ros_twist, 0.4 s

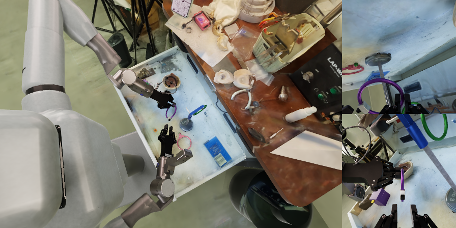R 281 80 119, 41 89 -21, 62 -44 -65, 21. L 340 179 118, 62 -45 -64, 72 66 24, 6. Camera 244 -56 924, 8 23 -97, 94 -34 0

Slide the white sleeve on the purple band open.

right_twist: {linear: {x: 0.026, y: 0.053, z: -0.008}, angular: {x: -0.02, y: -0.03, z: -0.04}}
right_gripper: {position: 0.020}
left_twist: {linear: {x: 0.000, y: 0.000, z: 0.000}, angular: {x: 0.00, y: 0.00, z: 0.00}}
left_gripper: {position: 0.000}
